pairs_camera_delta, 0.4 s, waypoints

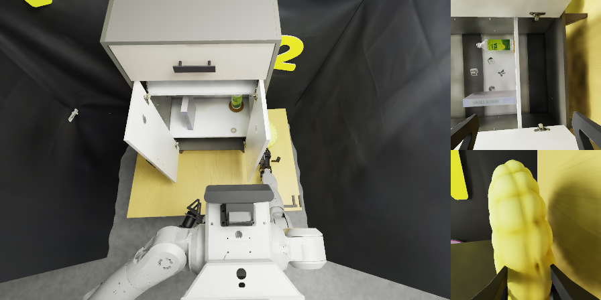R 283 -14 1592, 6 -87 48, -1 48 88, 34. L -152 299 1261, 41 -82 39, -3 42 91, 86. Camera 1607, -1 -33 -94

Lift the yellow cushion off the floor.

R: position x=+2 y=+3 z=+34 rotation rx=-3.7 ry=+0.3 rz=+0.1 grip=-16 | L: position x=+0 y=+0 z=+0 grip=+1
